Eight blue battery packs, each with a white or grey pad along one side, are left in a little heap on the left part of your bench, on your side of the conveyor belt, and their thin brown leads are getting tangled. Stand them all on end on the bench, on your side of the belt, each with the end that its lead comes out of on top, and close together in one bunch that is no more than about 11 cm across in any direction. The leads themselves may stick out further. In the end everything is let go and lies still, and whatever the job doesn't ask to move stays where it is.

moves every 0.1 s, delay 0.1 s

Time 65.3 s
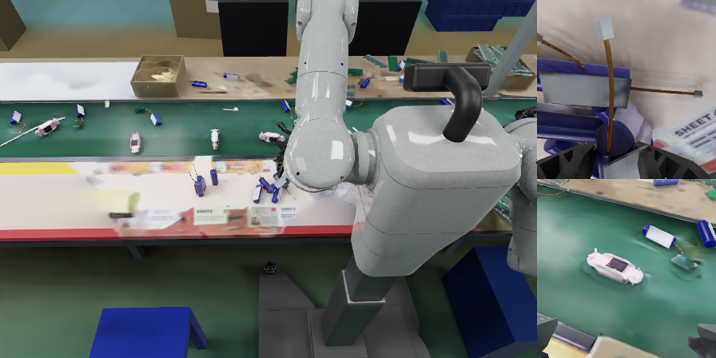C550 R672681452471557577593498536079e652668340 L509703422467589467570500429022e524571419

L473487498511487491490e462474481
L467493497512487491490
L464496495511486492490
L464496496512487492490
L464496497512487492490
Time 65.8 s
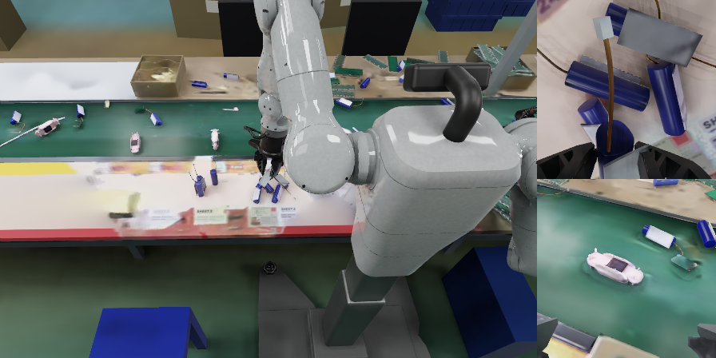C550 R672681452471557577593498536079e652668340 L495699422489598482585500447022e504560409

L465496496512486493490
L465497497513486494490e459495469
L465497496514486494490e461496467
L469497497514486495490
L472497496514487495490
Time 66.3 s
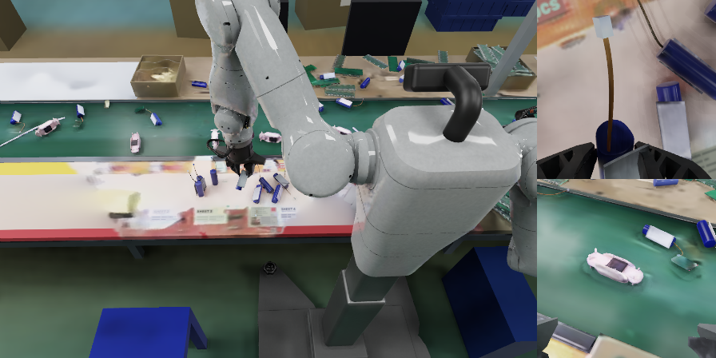C550 R672681452471557577593498536079e652668340 L477698421503600506595499468022e484557395

L477497498514487496490
L481498497514486497490
L487499498515487497490
L491500497514487498490
L493500498514487499490
